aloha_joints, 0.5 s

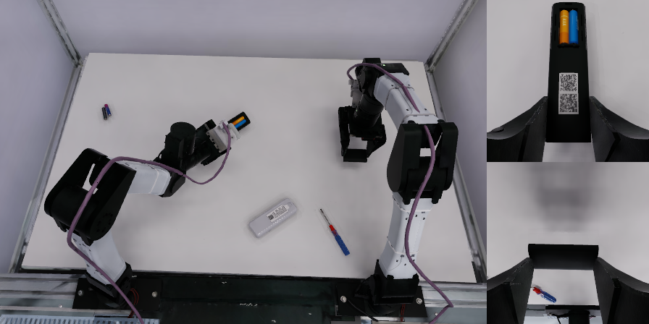R joints 3 123 103 -72 -2 4, 373 -278 65, -2 3 -100, -2 -100 -3, 62. L joints -27 102 40 39 9 34, 406 98 62, 75 -54 -38, -67 -57 -48, 40. Camera -163 6 945, 49 1 -87, 2 -100 0
[-0.472, 1.775, 0.697, 0.678, 0.160, 0.602, 0.44, 0.057, 2.145, 1.804, -1.250, -0.031, 0.078, 0.67]

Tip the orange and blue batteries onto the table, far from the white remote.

[-0.384, 1.691, 0.642, 0.772, 0.030, 0.729, 0.27, 0.057, 2.145, 1.804, -1.250, -0.031, 0.078, 0.55]
